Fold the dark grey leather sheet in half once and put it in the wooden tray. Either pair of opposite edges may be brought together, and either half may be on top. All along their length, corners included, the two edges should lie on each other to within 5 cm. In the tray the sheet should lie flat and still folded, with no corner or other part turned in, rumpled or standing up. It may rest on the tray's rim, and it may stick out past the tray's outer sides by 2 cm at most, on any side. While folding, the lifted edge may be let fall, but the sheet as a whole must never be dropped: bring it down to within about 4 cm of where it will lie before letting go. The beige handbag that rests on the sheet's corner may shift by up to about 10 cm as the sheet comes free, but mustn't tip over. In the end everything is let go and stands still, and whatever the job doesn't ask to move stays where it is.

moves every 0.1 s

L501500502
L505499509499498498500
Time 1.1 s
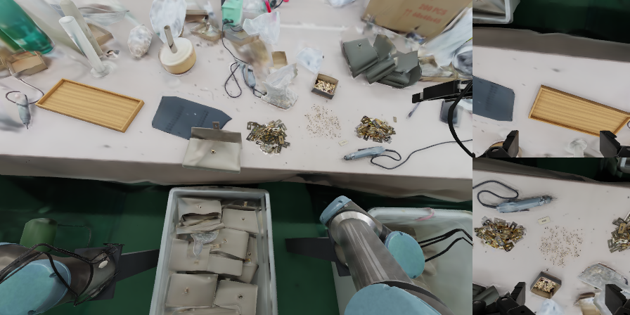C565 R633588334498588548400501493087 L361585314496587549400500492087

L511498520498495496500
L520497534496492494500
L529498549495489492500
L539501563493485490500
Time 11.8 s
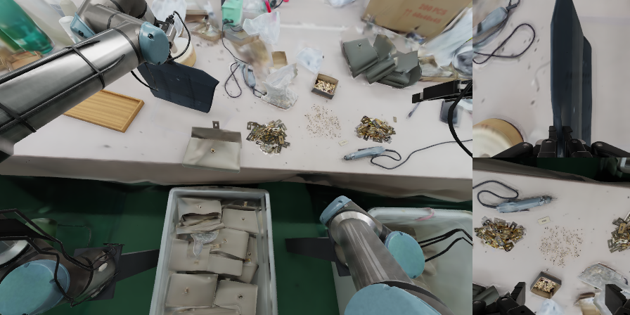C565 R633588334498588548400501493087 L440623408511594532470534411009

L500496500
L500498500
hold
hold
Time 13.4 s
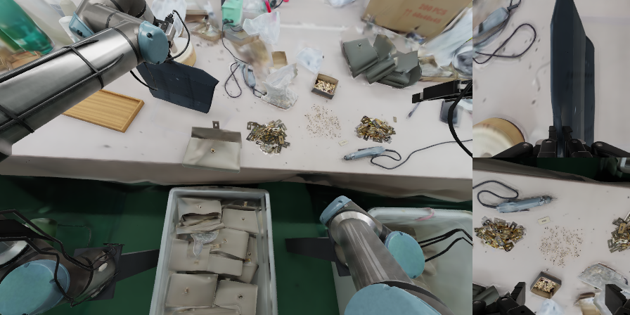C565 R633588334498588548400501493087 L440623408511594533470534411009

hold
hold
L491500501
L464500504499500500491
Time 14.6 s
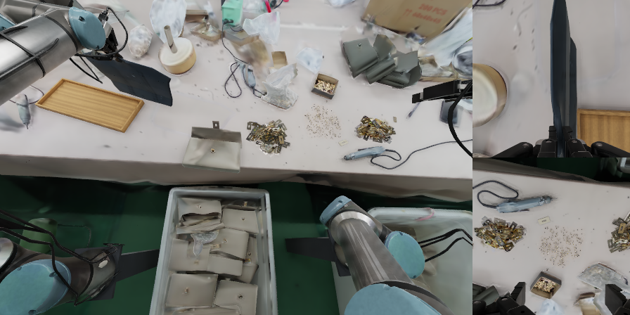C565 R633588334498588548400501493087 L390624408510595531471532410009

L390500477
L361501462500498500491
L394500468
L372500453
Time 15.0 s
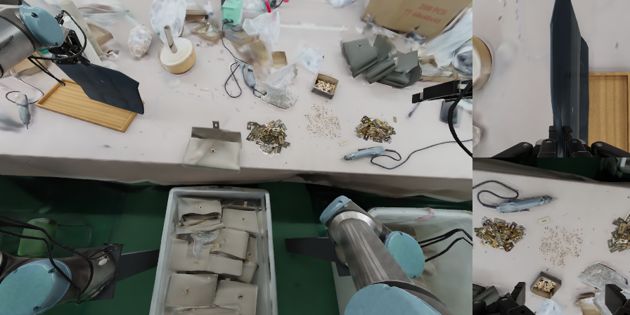C565 R633588334498588548400501493087 L360624402510595530472532409009

L403499462
L388500448502499499491
L385500440
L409500450
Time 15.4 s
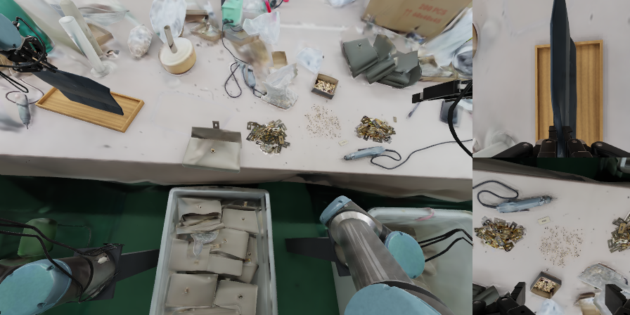C565 R633588334498588548400501493087 L334625391510595531473532409009

L416499450502499500491
L437499459
L456499471
L473499481
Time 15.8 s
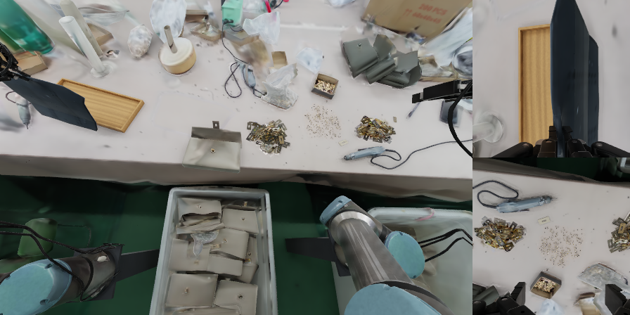C565 R633588334498588548400501493087 L314625379510594532473533410009

L485499489
L493499494
L496499497
L498499498
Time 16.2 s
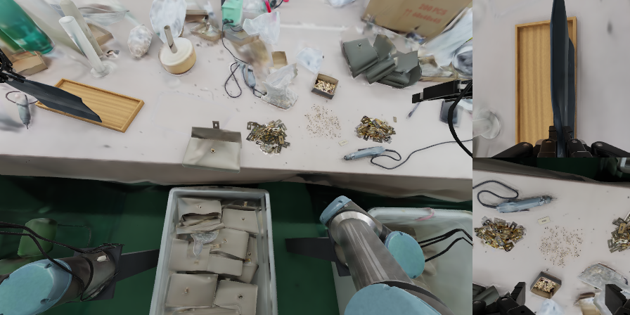C565 R633588334498588548400501493087 L311625377510594532474534410009

L499499499
hold
hold
hold
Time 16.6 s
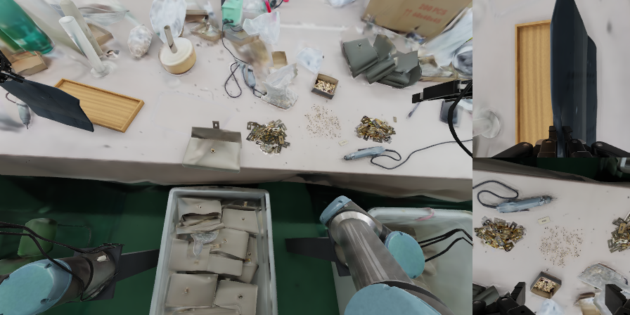C565 R633588334498588548400501493087 L311625377509594533473534410009

hold
hold
hold
hold
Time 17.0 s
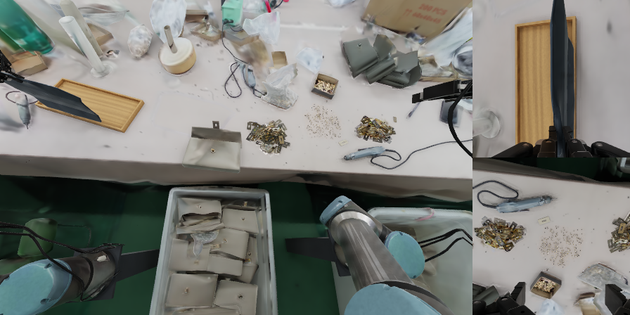C565 R633588334498588548400501493087 L311624377509594533473534410009

hold
hold
hold
hold
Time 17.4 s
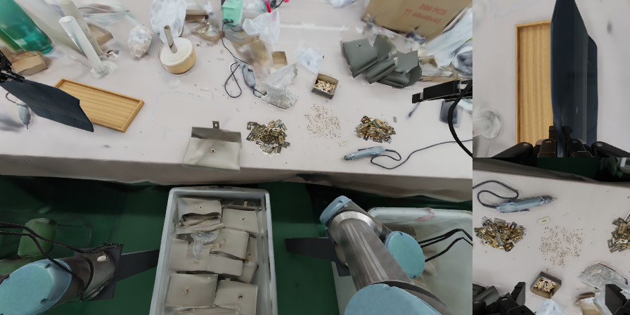C565 R633588334498588548400501493087 L311624377509594533473534410009

hold
L500505503
L500509507
L500514511
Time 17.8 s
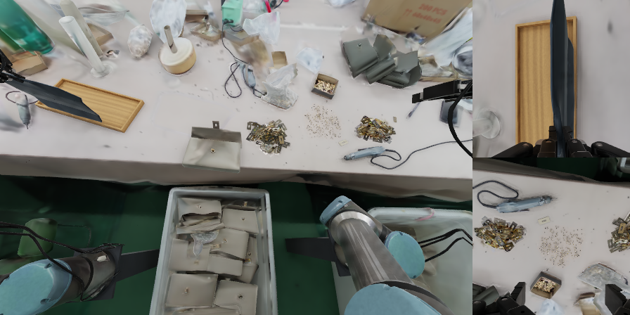C565 R633588334498588548400501493087 L311625378509594533474534410009

L501517513
L501519515
L500516513
L502514515
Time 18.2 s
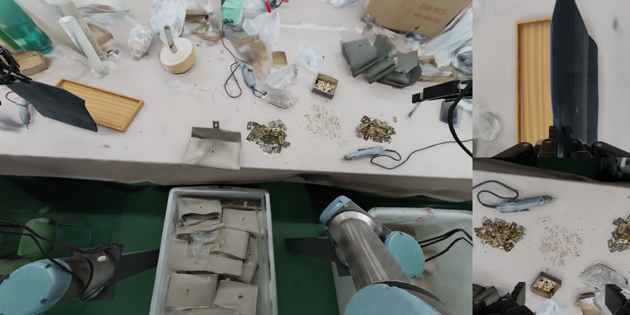C565 R633588334498588548400501493087 L312629381510594532474534410009

L503512517
L504511519
L505510521
L505510522
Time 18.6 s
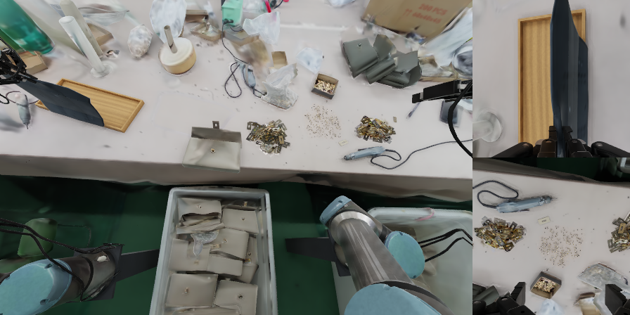C565 R633588334498588548400501493087 L312632385510594532474534410009

L504508519
L505507520
L505507520
L506506522
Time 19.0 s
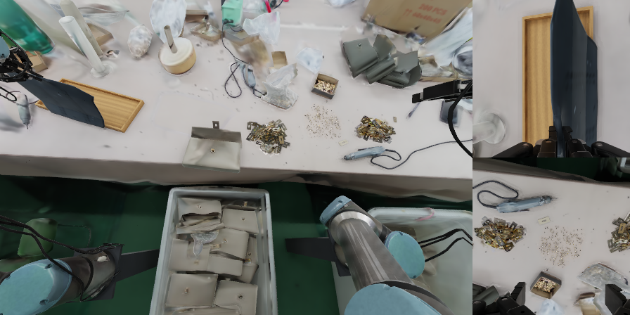C565 R633588334498588548400501493087 L314634390510594532474534410009

L506506523
L506506523
L506506521
L506506521
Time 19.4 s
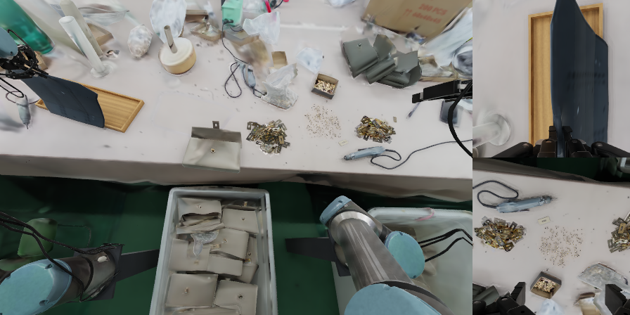C565 R633588334498588548400501493087 L315635395509594533474534410009

L506506522
L506506522
L506506523
L506506523
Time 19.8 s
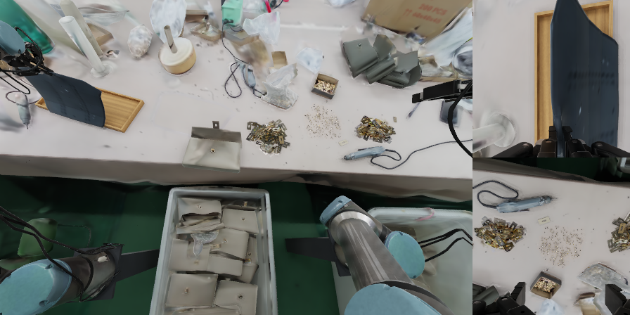C565 R633588334498588548400501493087 L317636401509594533473534410009

L506506522
L506507521
L506508521
L506509521
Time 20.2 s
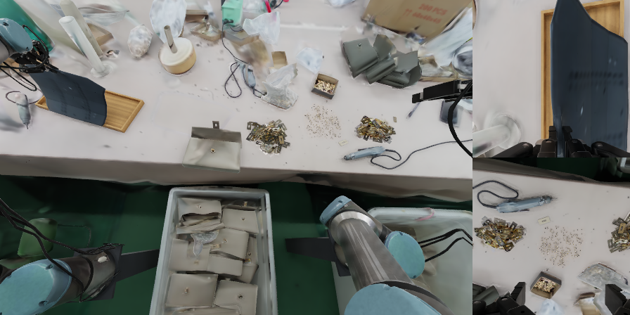C565 R633588334498588548400501493087 L318638406509594533473534410009

L506509522
L506510522
L506509520
L505511519
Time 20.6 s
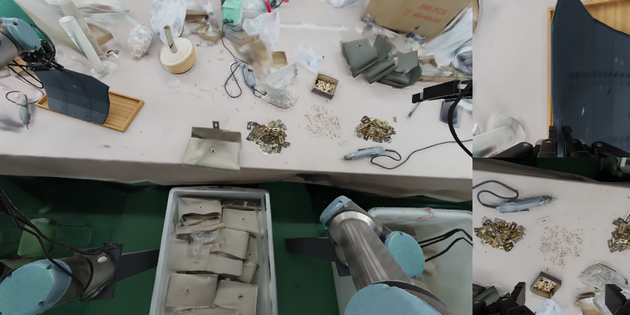C565 R633588334498588548400501493087 L320640411509594533473534410009

L505513518
L505515518
L505517518
L505517518
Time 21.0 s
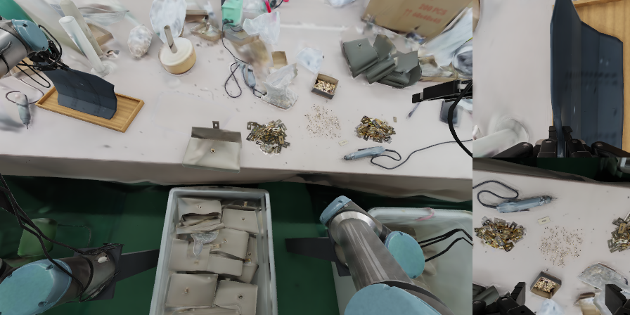C565 R633588334498588548400501493087 L321643415510594532474534410009

L504517516
L504518515
L503519514
L503520514
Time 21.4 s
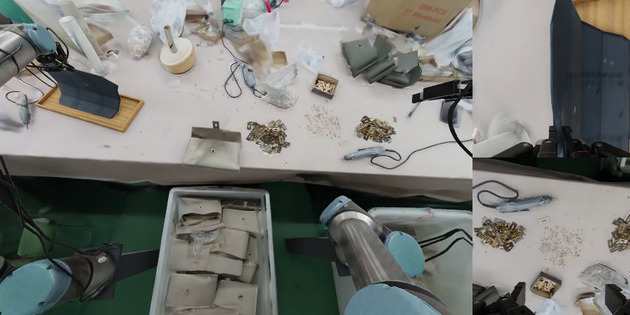C565 R633588334498588548400501493087 L322647419510594532474534410009

L503520514
L503521514
L503516511
L502518507
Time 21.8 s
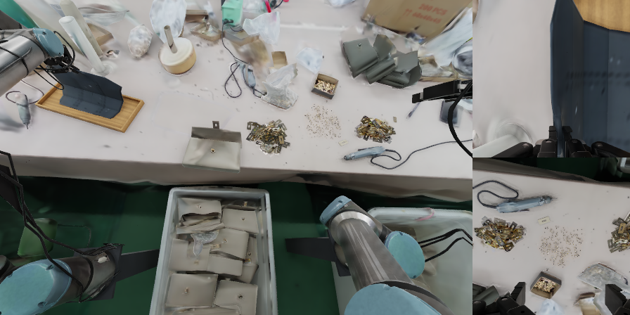C565 R633588334498588548400501493087 L323652422510594532474534410009

L500519503
L499522500
L499522497
L497521492502500499491
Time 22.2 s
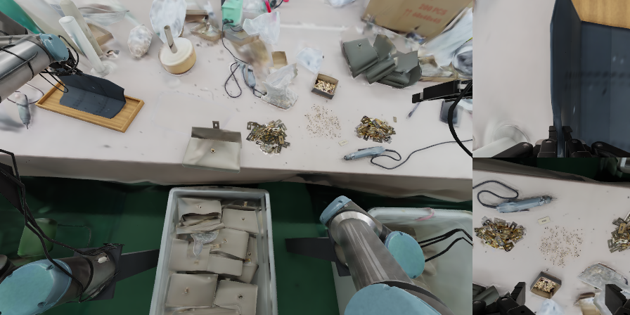C565 R633588334498588548400501493087 L323655423509594533473534410009

L496518487504500499491
L495515483506500498491
L494511481507500498491
L495507484506500498491
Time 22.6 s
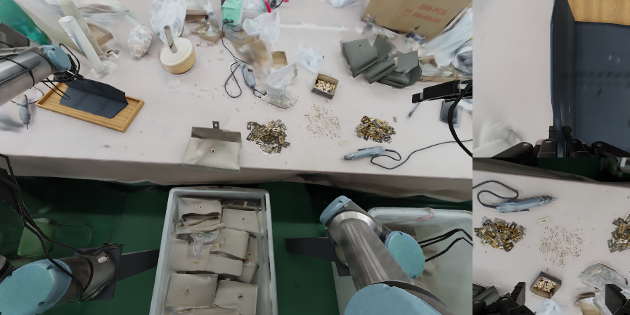C565 R633588334498588548400501493087 L322660419511593536474538411009

L494506483506500498491
L494506482507500498491
L494505480508500498491
L493506479508500498491
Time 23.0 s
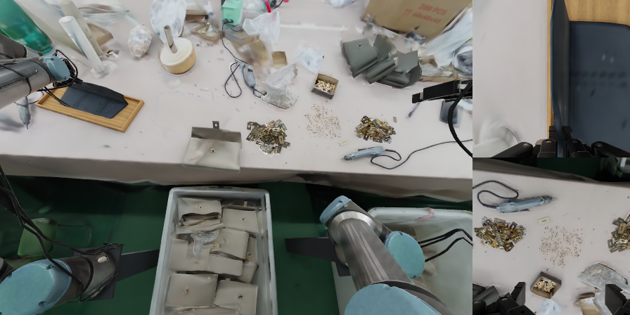C565 R633588334498588548400501493087 L321662415512590542475543413009

L493506478508500498491
L494504481507500498491
L494506482508500498491
L494507482508500497491
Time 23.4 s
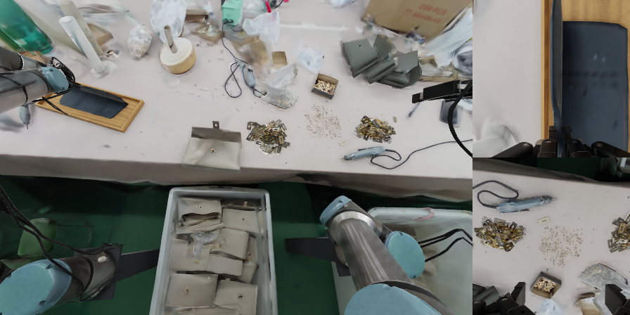C565 R633588334498588548400501493087 L320663411514587547476549416009

L494509481509500497491
L494510480510500497491
L494510480510500497491
L494510481510500497491
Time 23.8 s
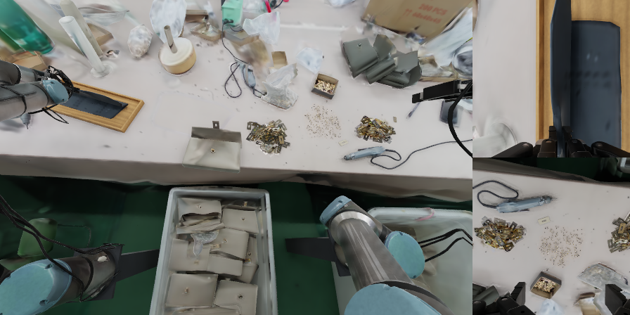C565 R633588334498588548400501493087 L318666406516583554477556420009

L494511482509500498491
L495513483509500498491
L495514483509500498491
L495516484508500498491
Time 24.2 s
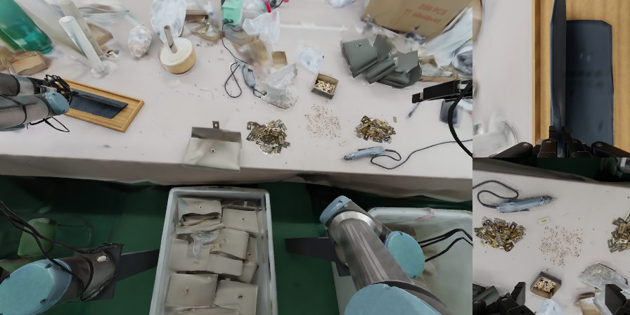C565 R633588334498588548400501493087 L317668402517578560478563425009

L495517485508500498491
L496516486507500498491
L496514488506500498491
L497514490505500498491
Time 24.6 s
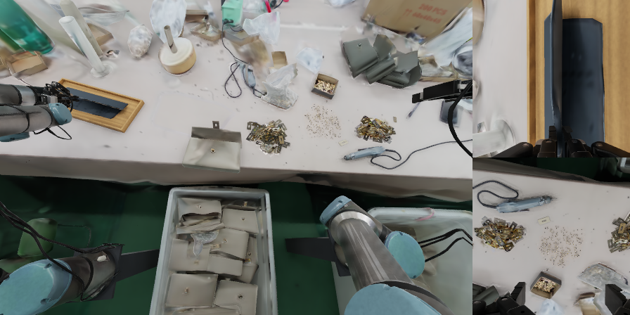C565 R633588334498588548400501493087 L316672399519574565479568429009

L497513491504500498491
L498513492504500498491
L498512493504500499491
L498512494503500499491
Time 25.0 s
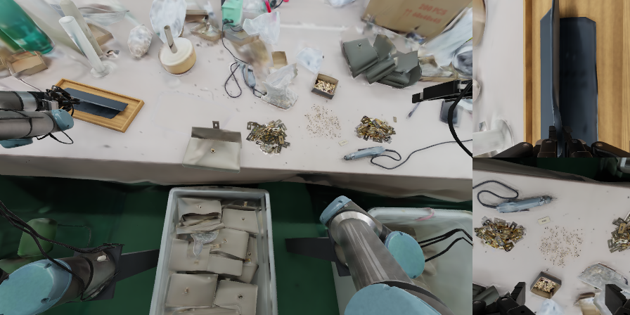C565 R633588334498588548400501493087 L316674397520571568480570432009

L498511495
L498510495502500499491
L498509496
L499508496502500499491
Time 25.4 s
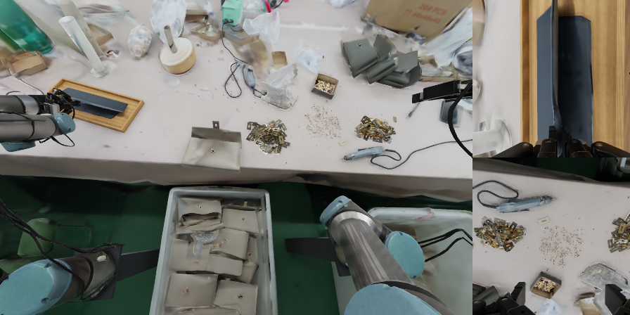C565 R633588334498588548400501493087 L316677397520570569480572433009

L499508496
L499507496
L499507496502500499491
L499506497
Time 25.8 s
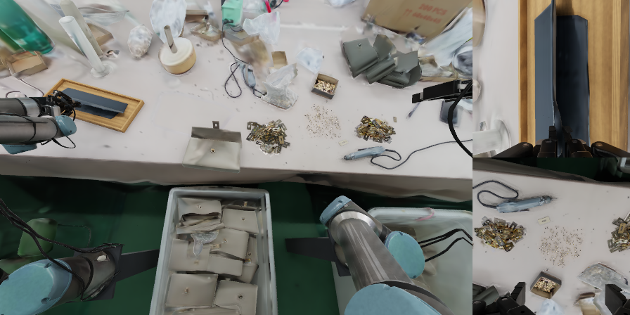C565 R633588334498588548400501493087 L315678396520568570481573434009

L499506497
L499506497
L499506497
L499506497501500500491
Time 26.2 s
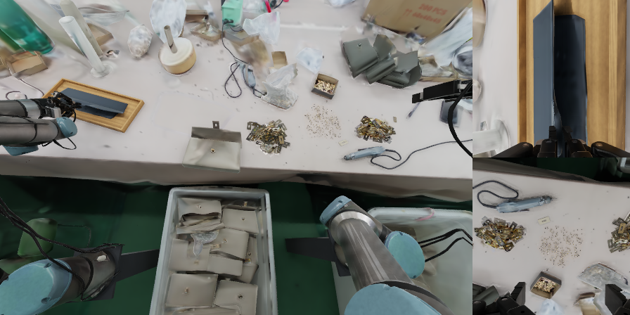C565 R633588334498588548400501493087 L315679396521568571481574435009

L499506497
L499506497502500500491
L499505497
L499505497
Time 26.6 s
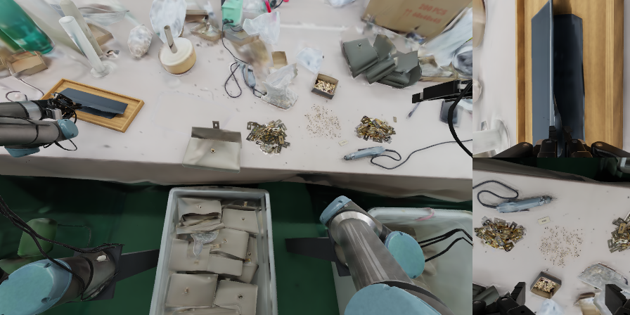C565 R633588334498588548400501493087 L315680395521567572481575436009

L499505497
L499504498
L499504498
L499503498
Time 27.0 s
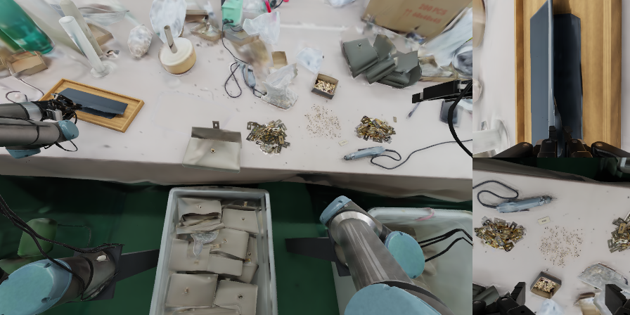C565 R633588334498588548400501493087 L315680395521566572481575437009

L499502498
L499502499
L500502499
hold
hold
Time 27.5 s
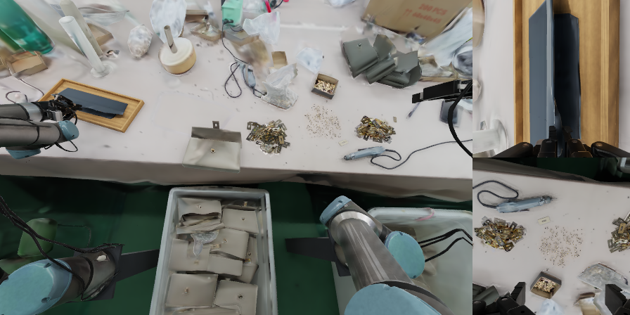C565 R633588334498588548400501493087 L315681395521566572481575436009

hold
hold
hold
L500499500500500499517
L500499500500500499517
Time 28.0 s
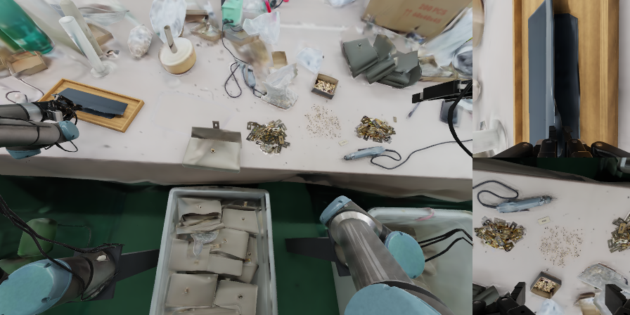C565 R633588334498588548400501493087 L315681394521566572481575436009

L500499500500500499517
L500499500500500499517
L500500500500500500510
L499500501
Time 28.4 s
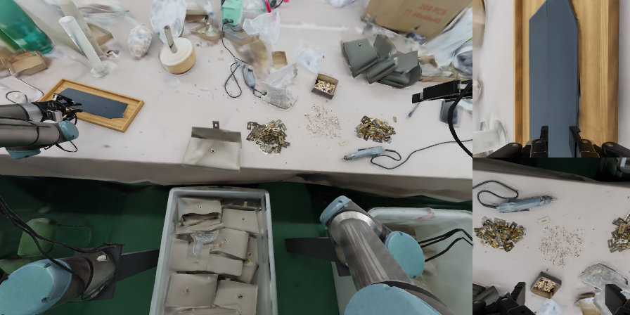C565 R633588334498588548400501493087 L315681394521566572482575436026

hold
hold
hold
hold
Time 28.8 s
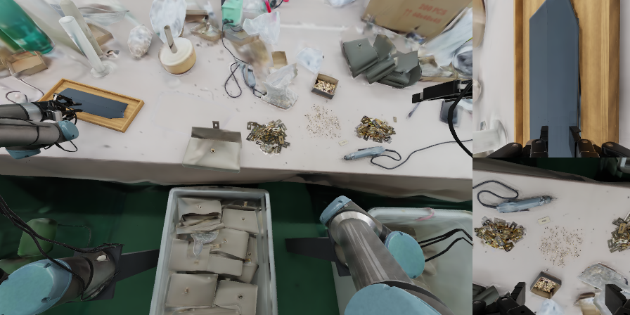C565 R633588334498588548400501493087 L315681395521566572482575436026

hold
hold
L500495496500500500524
L499490493500500500524
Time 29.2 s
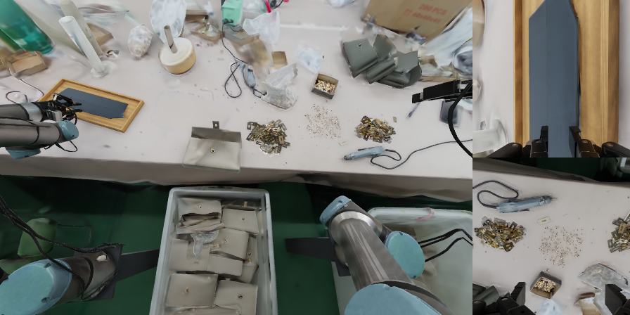C565 R633588334498588548400501493087 L315681394521566572481575436026

L498485490500500500524
L497480488500500500524
L497478487500500500512
L497477487
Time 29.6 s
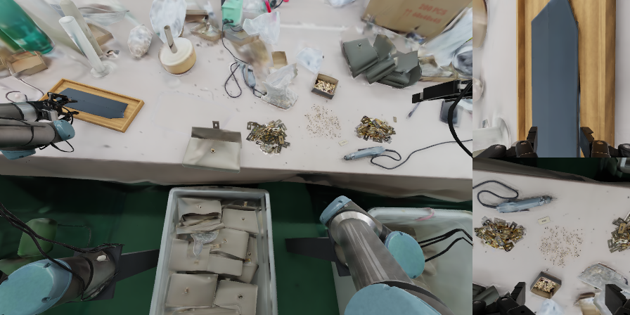C565 R633588334498588548400501493087 L314677392521567572481575436050

L497477487
L497477487
L497477487501500499537
L498477487501500499537
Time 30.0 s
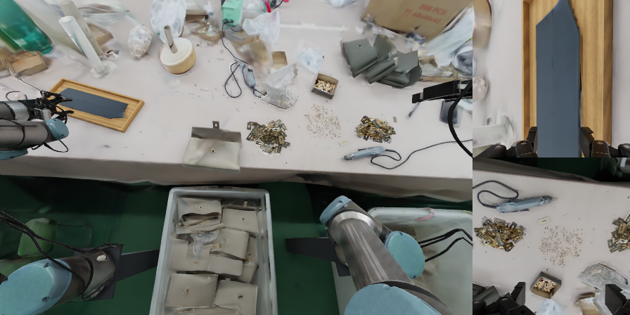C565 R633588334498588548400501493087 L313672389521566572481575436050

L498477488501500499537
L498476488500500500537
L498476488500500500525
L498476488500500500510
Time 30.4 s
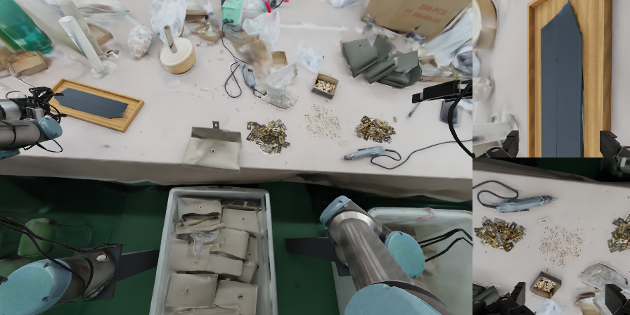C565 R633588334498588548400501493087 L312668387521566572482575436087

L498476488
L497476489
L498481491
L499487494
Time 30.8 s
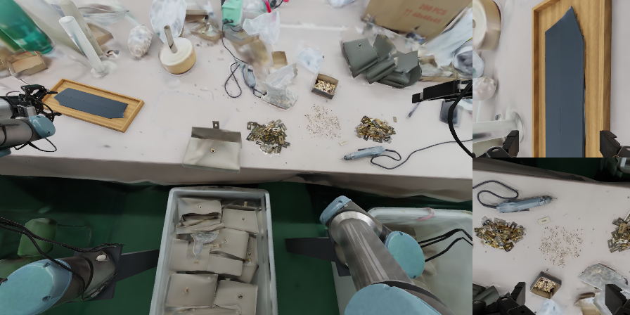C565 R633588334498588548400501493087 L312662384521566572482575436087

L500492496
L501495498
L501497498
L501497499
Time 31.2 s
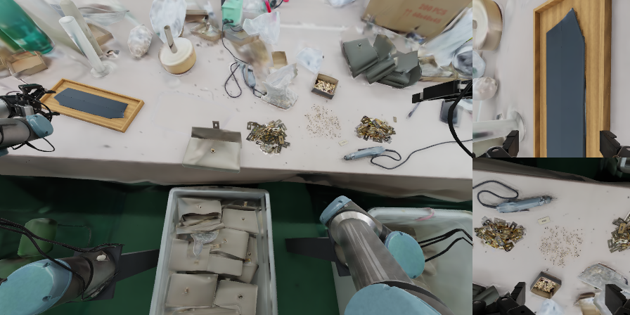C565 R633588334498588548400501493087 L311661383521566572482575436087

L501498499
hold
hold
hold
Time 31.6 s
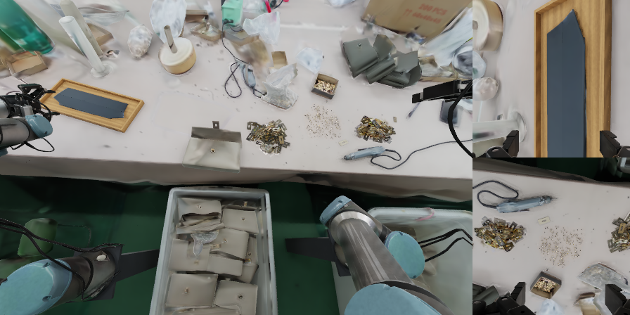C565 R633588334498588548400501493087 L312660383521566572482575437087

hold
hold
hold
hold
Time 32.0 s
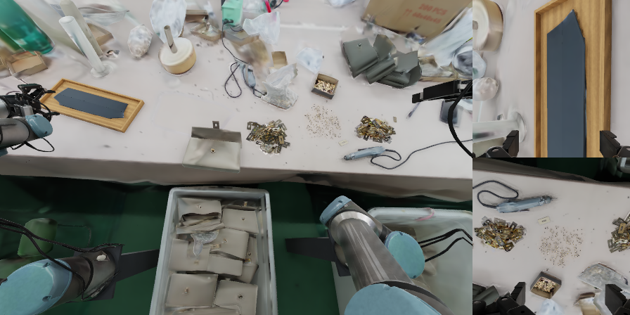C565 R633588334498588548400501493087 L312660383521566572482575437087

hold
hold
hold
hold
